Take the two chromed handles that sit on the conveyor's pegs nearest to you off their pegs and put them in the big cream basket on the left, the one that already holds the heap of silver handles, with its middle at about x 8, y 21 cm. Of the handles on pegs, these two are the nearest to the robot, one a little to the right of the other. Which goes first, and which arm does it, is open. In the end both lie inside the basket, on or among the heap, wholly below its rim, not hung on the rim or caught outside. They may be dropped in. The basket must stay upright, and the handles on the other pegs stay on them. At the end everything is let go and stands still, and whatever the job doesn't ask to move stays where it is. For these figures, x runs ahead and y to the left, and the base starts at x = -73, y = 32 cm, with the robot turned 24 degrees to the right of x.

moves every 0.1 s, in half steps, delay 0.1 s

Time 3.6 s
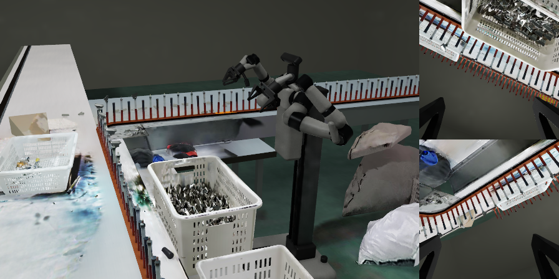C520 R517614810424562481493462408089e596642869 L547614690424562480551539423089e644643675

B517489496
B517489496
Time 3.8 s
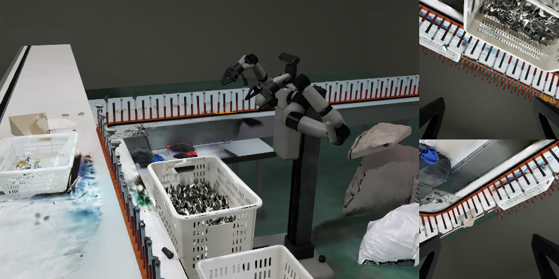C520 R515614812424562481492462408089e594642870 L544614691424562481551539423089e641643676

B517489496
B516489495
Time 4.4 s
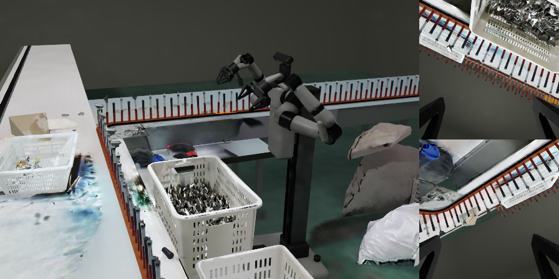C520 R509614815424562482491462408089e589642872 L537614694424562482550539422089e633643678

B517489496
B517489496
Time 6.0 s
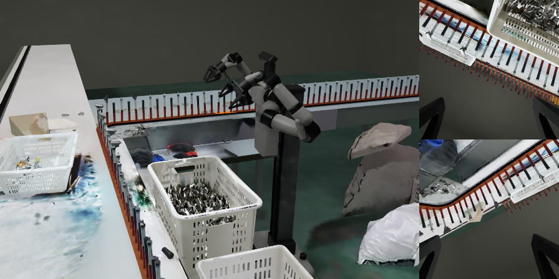C520 R492614826423562485488462408089e574642880 L515614704423562485547539421089e611643684

B517489496
B517489496
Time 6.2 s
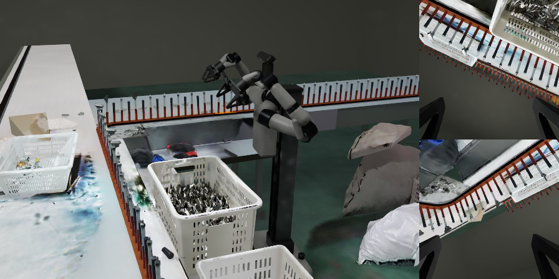C520 R489614828423562485487462408089e571642881 L511614705423562485546539420089e607643685

B517489496
B517489496
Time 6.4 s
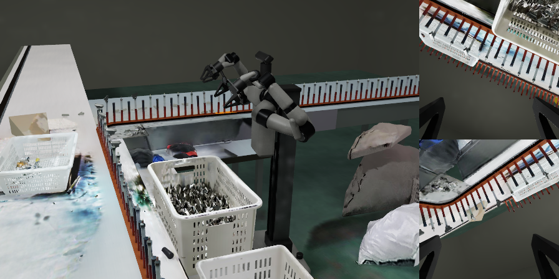C520 R488614829423562486487462408089e570642882 L509614706423562485546539420089e605643685

B517489495
B517489495
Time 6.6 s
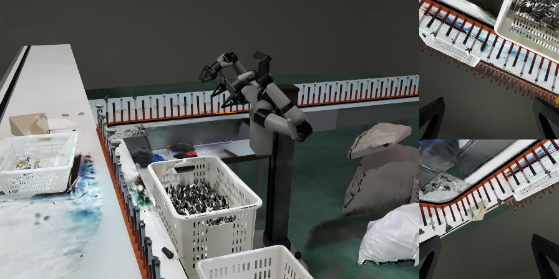C520 R485614830423562486486462408089e568642883 L507614707423562486546539420089e602643686

B516489495
B516489496
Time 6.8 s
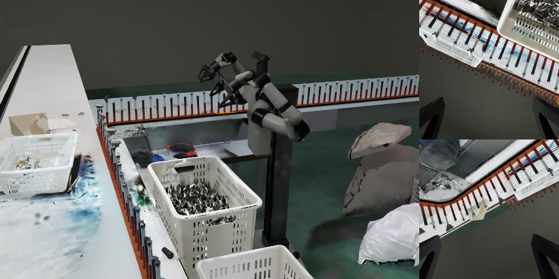C520 R483614832423562487486462408089e566642884 L503614709423562486545539420089e599643687

B516489496
B517489496
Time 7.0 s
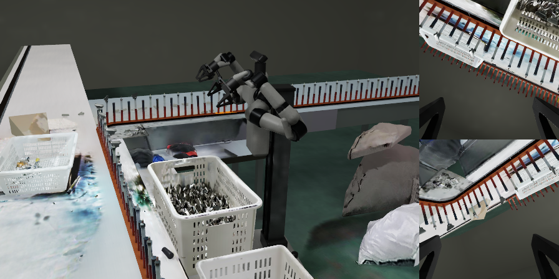C520 R481614833423562487485462409089e564642885 L501614710423562487545539419089e596643688

B517489496
B517489495
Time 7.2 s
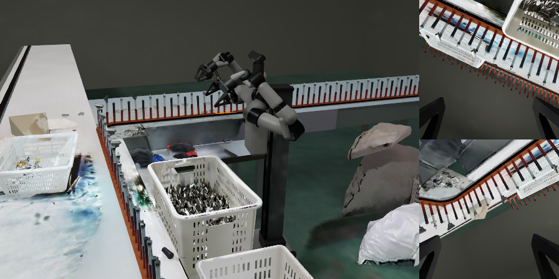C520 R479614834423562487485462409089e563642886 L499614711423562487545539419089e594643689

B517489495
B517489496
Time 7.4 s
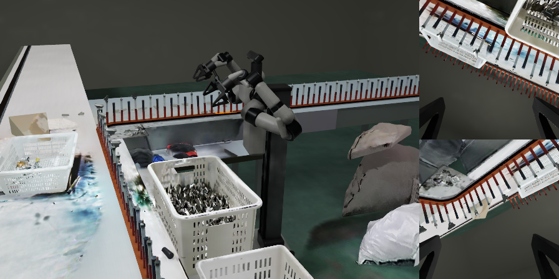C520 R477614836423562488484462409089e561642887 L496614713423562487544539419089e591643690

B517489496
B517489496
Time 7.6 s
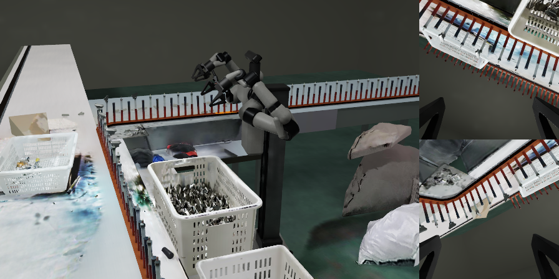C520 R475614838423562488484462409089e558642888 L493614714423562488544539419089e588643691

B517489495
B517489495
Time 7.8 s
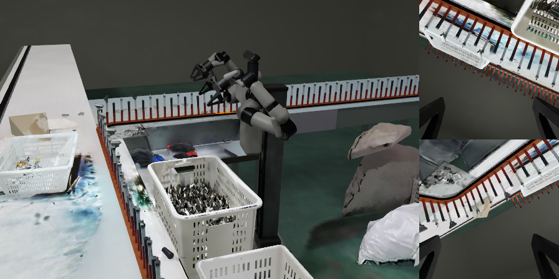C520 R473614839423562488484462409089e557642889 L491614715423562488543539419089e586643692

B517489495
B517489496
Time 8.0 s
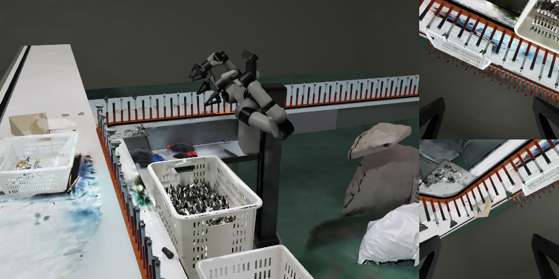C520 R470614841423562489483462409089e555642890 L487614717423562489543539418089e582643693

B517489496
B517489496
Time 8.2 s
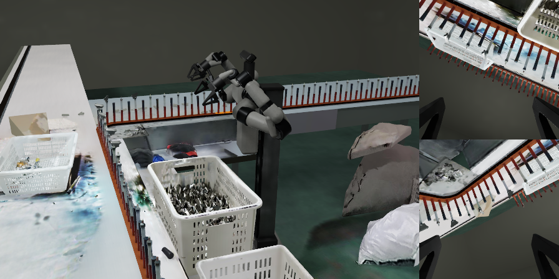C520 R469614842423562489483462409089e553642891 L485614718422562489543539418089e580643693

B517489496
B517489496
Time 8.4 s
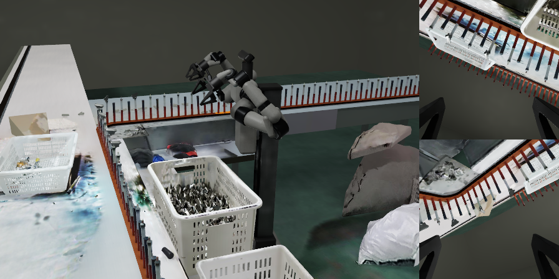C520 R467614843422562489482462409089e551642892 L483614720422562489542539418089e577643694

B517489495
B517489495
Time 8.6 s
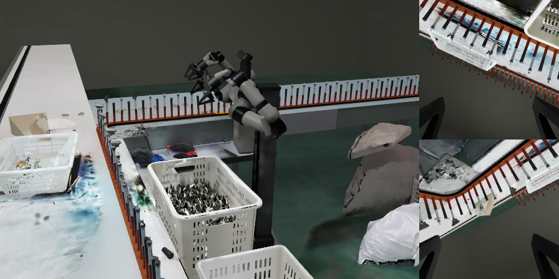C520 R464614845422562490482462409089e549642894 L479614721422562490542539418089e574643696

B516489496
B516489496
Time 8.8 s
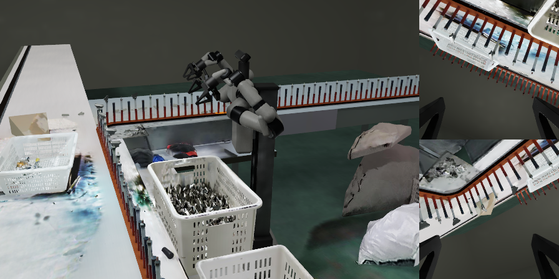C520 R462614846422562490481462409089e547642895 L477614723422562490541539418089e571643697

B516489496
B517489495
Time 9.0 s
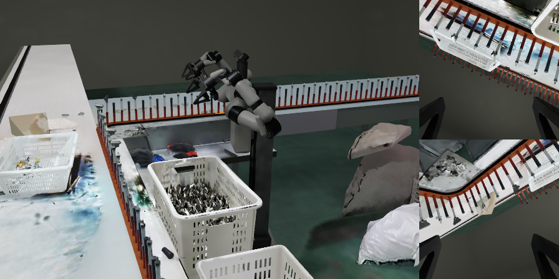C520 R461614848422562490481462409089e546642895 L475614724422562490541539417089e569643697

B517489495
B517489496
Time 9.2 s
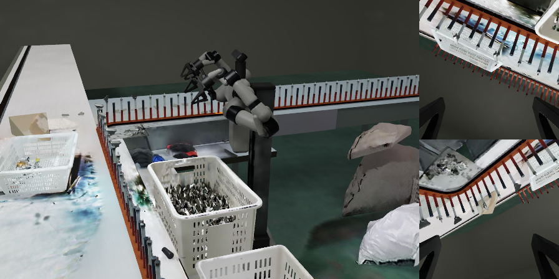C520 R459614849422562491481462409089e544642897 L472614725422562491541539417089e567643698

B517489496
B517489496
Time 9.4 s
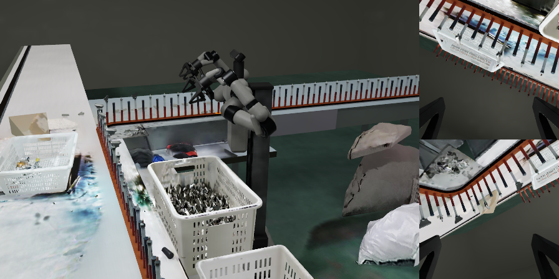C520 R457614851422562491480462409089e543642898 L470614727422562491540539417089e564643699

B517489495
B517489495
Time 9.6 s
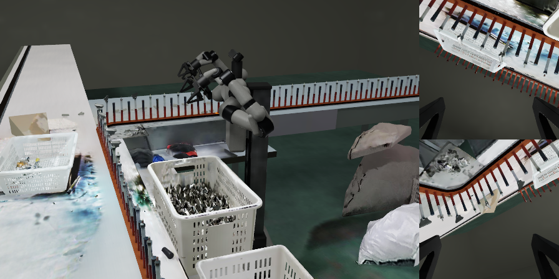C520 R455614852422562492480462410089e541642899 L467614728422562491540539417089e561643700

B517489495
B517490496
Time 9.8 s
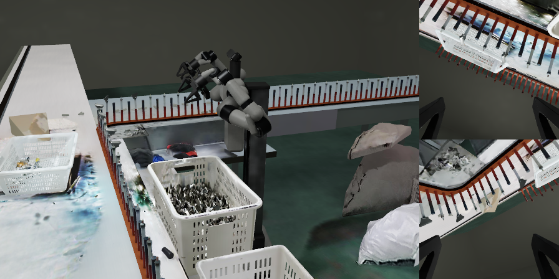C520 R452614854422562492479462410089e539642900 L464614730422562492539539417089e558643702

B517490496
B517490496
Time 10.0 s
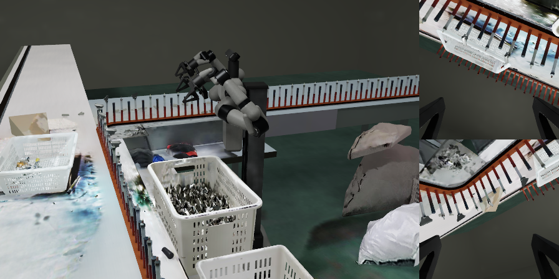C520 R450614856422562492479462410089e537642901 L461614732422562492539539416089e555643703

B517489496
B517489495
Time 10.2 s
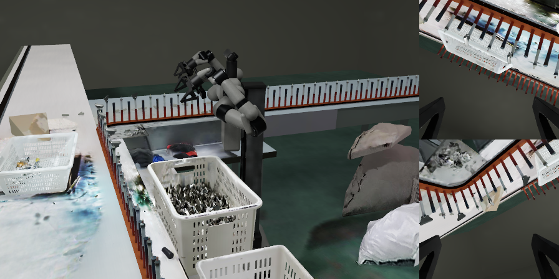C520 R448614857422562493478462410089e535642902 L459614733422562493539539416089e552643704

B517489495
B517489495
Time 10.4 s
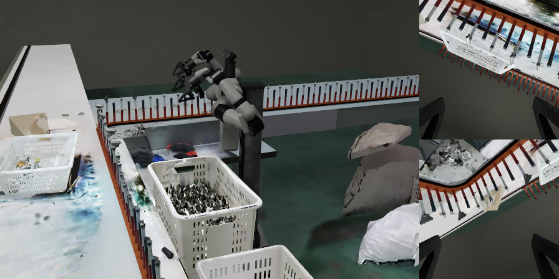C520 R447614858422562493478462410089e534642903 L457614734422562493538539416089e550643705

B517489496
B517489496
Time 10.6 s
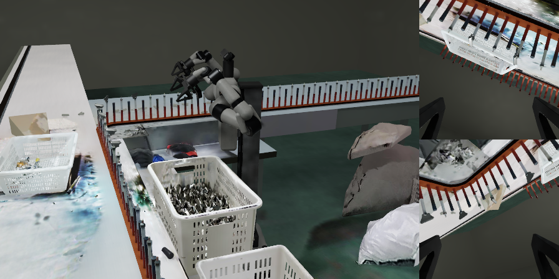C520 R445614860422562494477462410089e532642904 L454614736422562493538539416089e547643706

B513492497
B508494498
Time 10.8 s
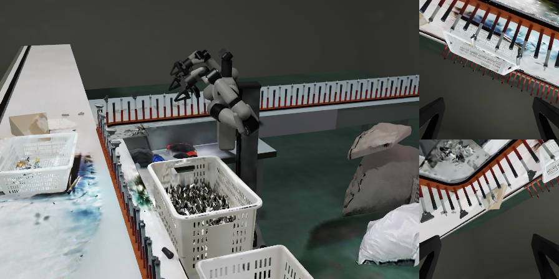C520 R443614861422562494477462410089e530642906 L452614737422562494538539416089e545643707

B504497499
hold
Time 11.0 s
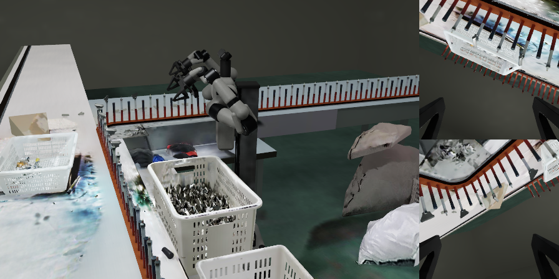C520 R442614862422562494477462410089e529642906 L450614738422562494537539416089e543643707

hold
hold
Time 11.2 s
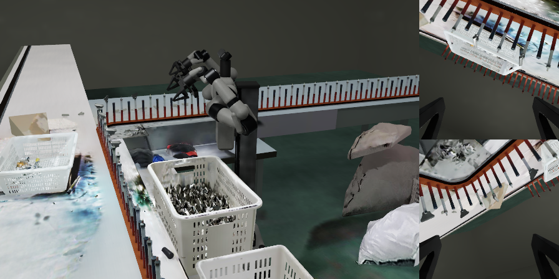C520 R442614862422562494477462410089e529642906 L450614738422562494537539416089e543643707

hold
hold
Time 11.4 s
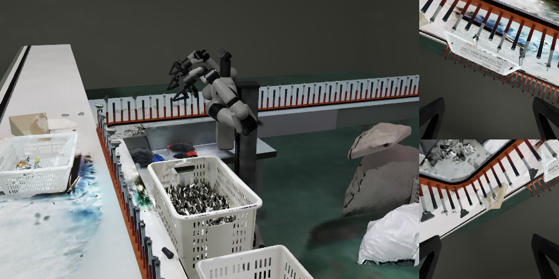C520 R442614862422562494477462410089e529642906 L450614738422562494537539416089e543643707

L487510491498498498500
L473518482496496496500
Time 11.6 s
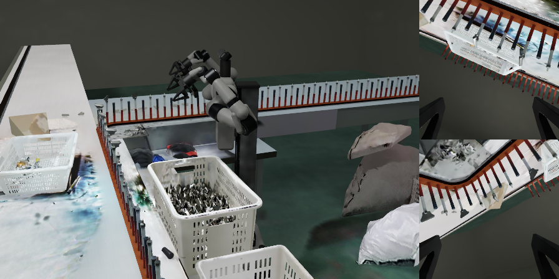C520 R442614862422562494477462410089e529642906 L450614738422562493538538416089e543642707

L442542464491492491492
L419558450487488489492
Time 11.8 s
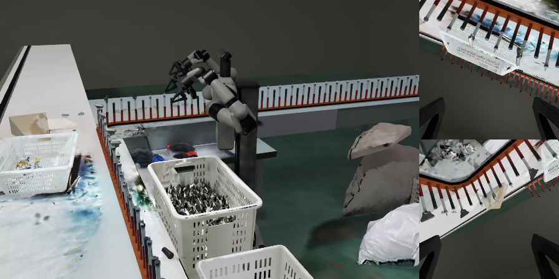C520 R442614862422562494477462410089e529642906 L446617735423563490540535415088e542641706

L406570441485486487489
L404566439483486487494
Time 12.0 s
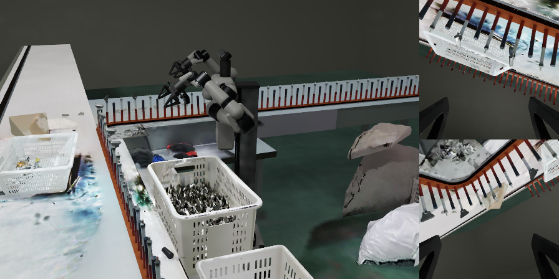C520 R442614862422562494477462410089e529642906 L438623729427566483545529416080e539639704

L402568439483486485489
L402568441485486487493
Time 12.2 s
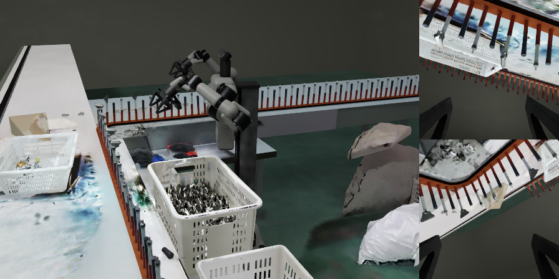C520 R442614862422562494477462410089e529642906 L428630723431568475551522417073e534635702

L400568441485486487490
L402570441483484485494
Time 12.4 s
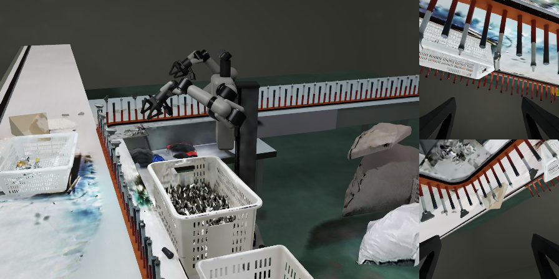C520 R442614862422562494477462410089e529642906 L418637716435570468557516419065e528630700

L410562447483486487491
L419556458485490489495
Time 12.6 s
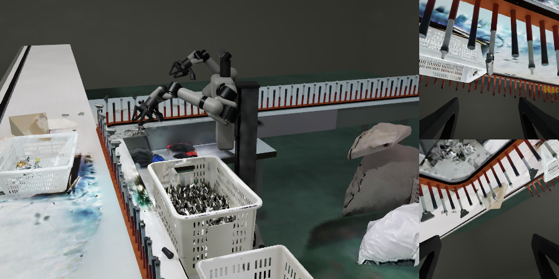C520 R442614862422562494477462410089e529642906 L406645708442571459563506423058e518624699

L444538470490494493500
L465526481494496496500e466460500
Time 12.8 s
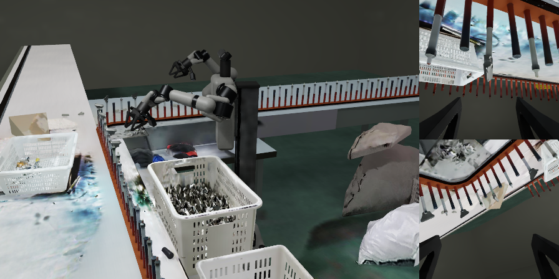C520 R442614862422562494477462410089e529642906 L401648706445571456565503424055e513621699

L482510493e484470497
L492488501
